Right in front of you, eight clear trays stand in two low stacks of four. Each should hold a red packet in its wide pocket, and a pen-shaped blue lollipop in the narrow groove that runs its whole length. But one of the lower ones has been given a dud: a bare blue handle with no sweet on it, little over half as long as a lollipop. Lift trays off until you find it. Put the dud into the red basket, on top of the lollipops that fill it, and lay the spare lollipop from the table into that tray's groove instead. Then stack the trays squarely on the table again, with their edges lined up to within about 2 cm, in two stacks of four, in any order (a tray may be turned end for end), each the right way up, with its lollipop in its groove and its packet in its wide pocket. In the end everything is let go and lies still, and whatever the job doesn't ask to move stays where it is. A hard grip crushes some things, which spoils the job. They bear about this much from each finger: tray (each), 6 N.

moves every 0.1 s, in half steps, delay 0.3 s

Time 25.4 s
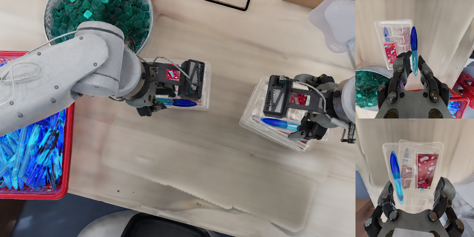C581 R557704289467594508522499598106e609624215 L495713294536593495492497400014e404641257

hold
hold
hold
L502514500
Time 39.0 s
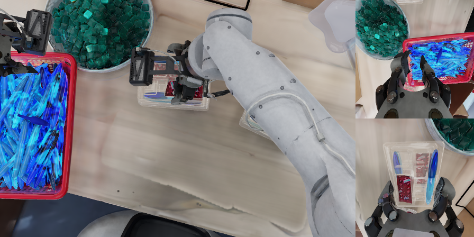C581 R498719308466594503505499600105e559633243 L433693307541591496491499400024e373604247

hold
hold
hold
hold
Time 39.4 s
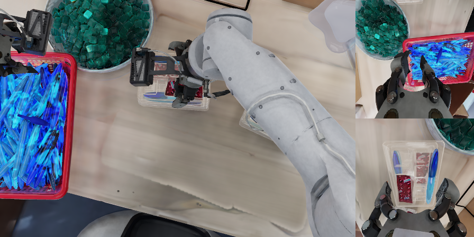C581 R498720308466594503505499600118e559632243 L433693307541591496491499400024e373604247

R500478500
R500458500
R513428503
R529410501
R536422504
R532446505
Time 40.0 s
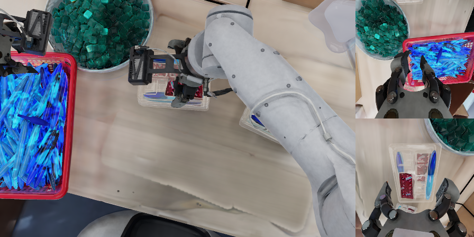C581 R498714307466594502505499600118e562631244 L433693307541591496491499400024e373604247

R519476504
R507490503e509486502
Re503490503
hold
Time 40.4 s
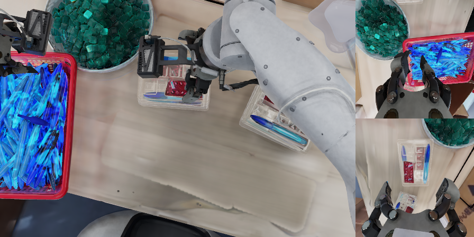C581 R504702307466594503505499600118e571626244 L433693307541591496491499400024e373604247

hold
hold
hold
hold
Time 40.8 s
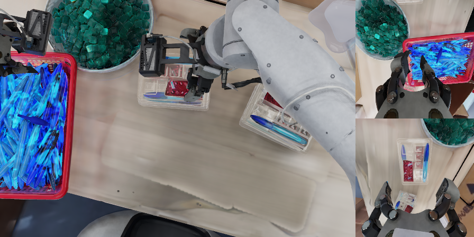C581 R504701308466594503505498600118e572624244 L433693307541591496491499400024e373604247

hold
hold
hold
hold
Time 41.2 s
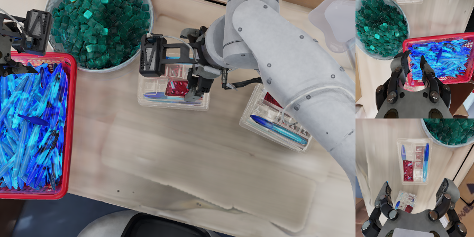C581 R504701308466594503505498600118e572624244 L433693307541591496491499400024e373604247

hold
hold
hold
hold
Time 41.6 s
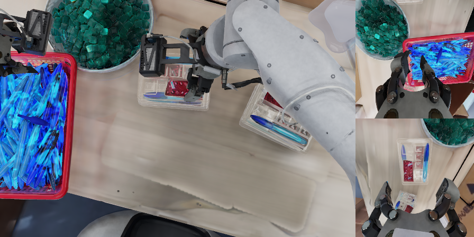C581 R504701308466594503505498600118e572624244 L433693307541591496491499400024e373604247

hold
hold
hold
hold
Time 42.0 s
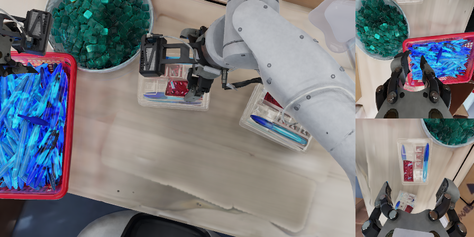C581 R504701308466594503505498600118e572624244 L433693307541591496491499400024e373604247

done
